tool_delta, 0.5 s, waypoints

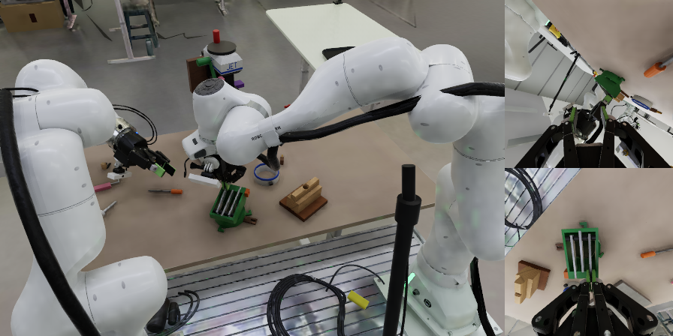R -76 741 762, 5 99 10, -95 2 32, 5. L -243 693 766, 79 26 -56, 33 60 73, 53. Camera 834, 0 66 75, 100 0 0

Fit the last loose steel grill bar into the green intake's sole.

R501500503500505499495 L500500500500500500499
